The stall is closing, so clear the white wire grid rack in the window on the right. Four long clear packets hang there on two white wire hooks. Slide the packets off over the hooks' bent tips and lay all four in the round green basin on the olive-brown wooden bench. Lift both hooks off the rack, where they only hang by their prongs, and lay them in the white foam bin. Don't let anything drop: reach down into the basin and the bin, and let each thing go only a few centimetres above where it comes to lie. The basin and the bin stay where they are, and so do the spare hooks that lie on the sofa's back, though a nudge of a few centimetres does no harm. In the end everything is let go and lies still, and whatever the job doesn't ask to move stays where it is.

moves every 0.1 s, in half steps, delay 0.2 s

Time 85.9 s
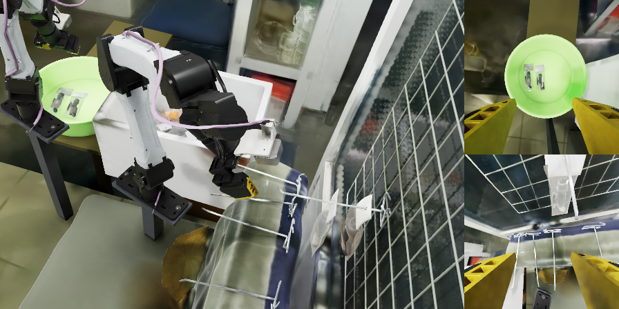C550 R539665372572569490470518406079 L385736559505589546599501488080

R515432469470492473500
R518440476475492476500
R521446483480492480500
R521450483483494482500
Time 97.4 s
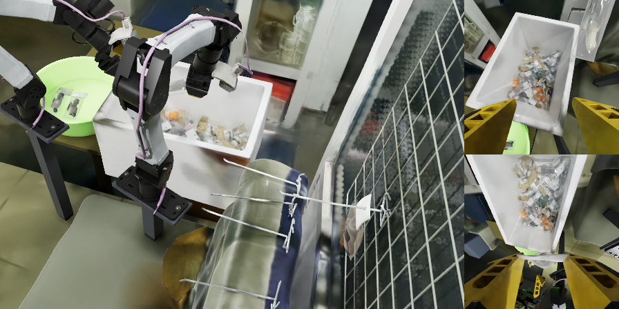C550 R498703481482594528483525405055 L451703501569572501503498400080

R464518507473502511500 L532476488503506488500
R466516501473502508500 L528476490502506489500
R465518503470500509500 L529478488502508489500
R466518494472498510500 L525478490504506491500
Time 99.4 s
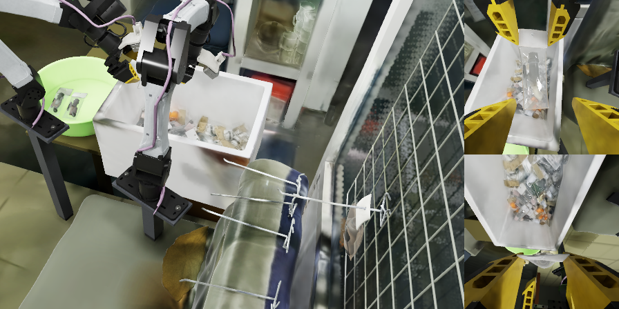C550 R486711497474596509485505401055 L460700493572569493491499400080

R494500484492500502500 L501494498
R497500491
R498500496
hold
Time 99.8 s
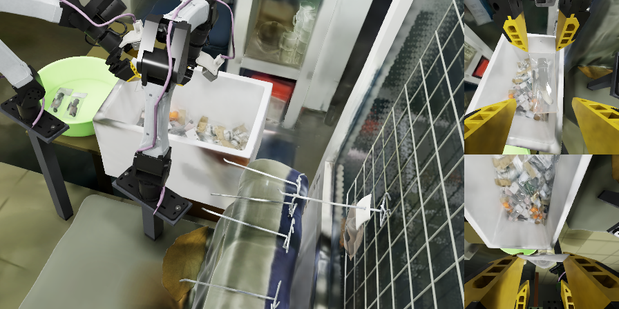C550 R485712494472596503485499401055 L461699493574567493491500400080

hold
hold
hold
hold
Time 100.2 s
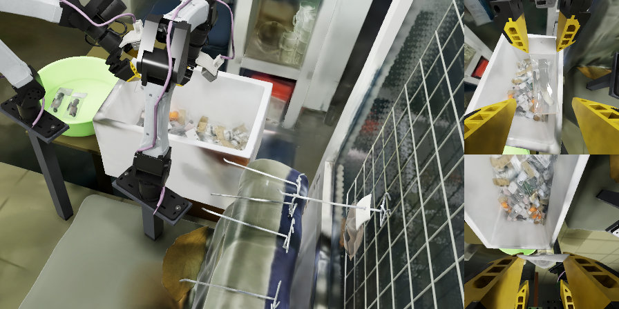C550 R485711493472596503485498401055 L461699493574567492491499400080

L511510498
L527520496
L537530495
L539536499
L534532506502494501500
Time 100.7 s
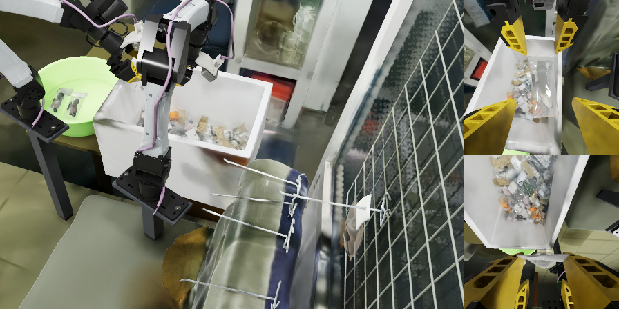C550 R485711493472596502485498401055 L462699492574567491489499401080

L525526509503492499500
L521524509502492501500
L516526508503492502500
L514530507502494504500
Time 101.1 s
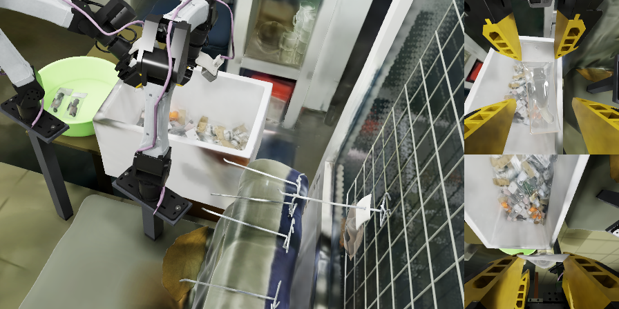C550 R485711493472596503485498401055 L467702491574566490488499401080

L513532506502494504500
L513532506501494506500
L511530505501494506500
L506526506501494506495
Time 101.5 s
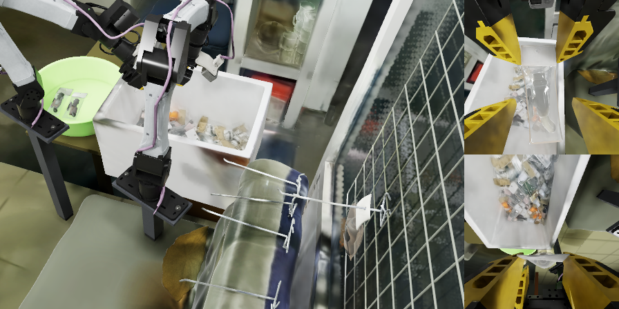C550 R485712493472596503485499401055 L470704491575565490488499401080

L502520508502494504495
L500516507502494504490
L500518507502494504490
L498518506502494504490
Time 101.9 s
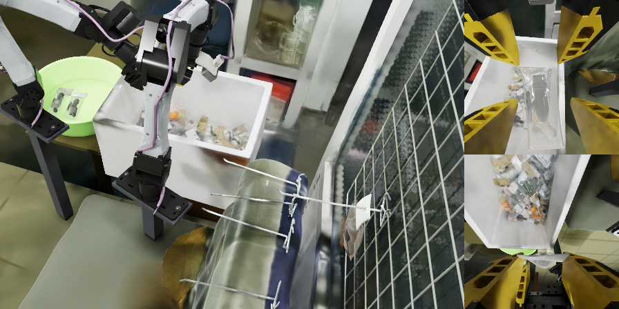C550 R485712493472596503485499401055 L471705491575566491488499401074

L497518505501496503490
L495516504499498504490
L494514501499498504490
L496510499499498504490
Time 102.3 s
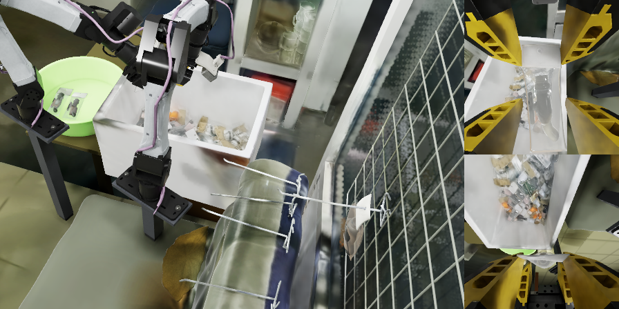C550 R485712493472596503485499401055 L472706492575566493490500400058

L496506499499500502490
L497502498499500502490
L497502498500502500490
L498500499500502500490
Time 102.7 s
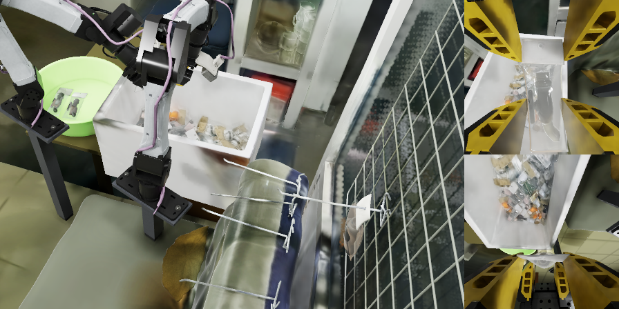C550 R485712493472596503485499401055 L472707492574567493491500400043

L498500499500502500490
L499500497500502500490
L499500497500502500490
L499500497500500500495
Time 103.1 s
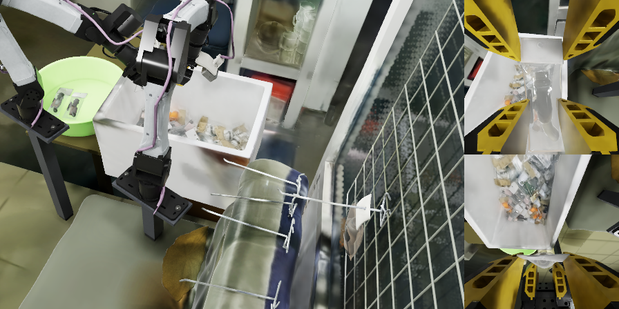C550 R485712494472596503485499401055 L472707492574567493491500400034

L498500499500500500495
L498500499500500500495
L498500499500500500505
hold
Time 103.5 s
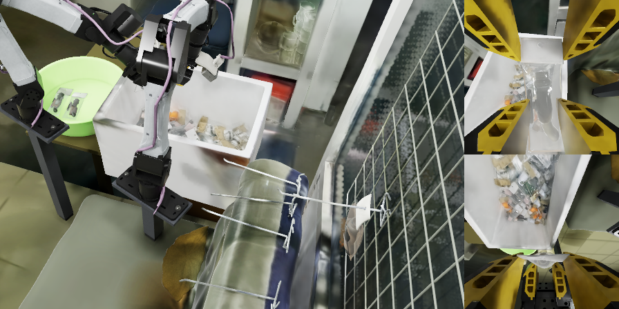C550 R485712494472596503485499401055 L472707492574567493491500400034

hold
R501500498499500502526
R501500498499500502526
R501500498499500502515
L504492501
L504490501
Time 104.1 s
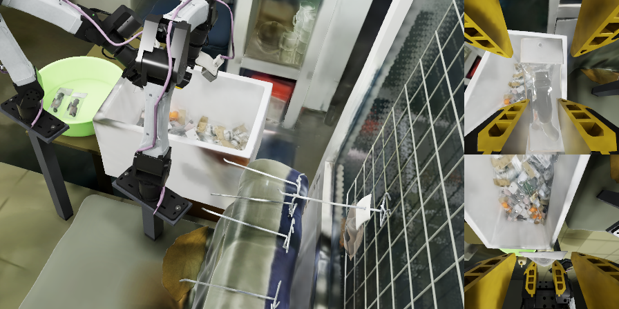C550 R485712493472596503485498401080 L471708492573568493491499400034

L504490501
R513490484508502498500 L490492515501494498500
R527482467515504496500 L475494527500488500500
R541472448522506493500 L459496540499482502500
R551456445531508489500 L446506548498478506500
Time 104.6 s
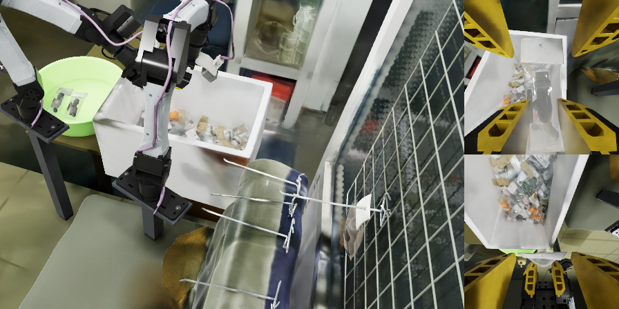C550 R485712493472596502485498401080 L471708492573568493491499400034

R557456435529508485500 L438514562498470511500
R558464423523508484500 L430526576497462515500
R555468424521506483500 L430526569497464515500
R550468435524502482500 L437520552495472511500
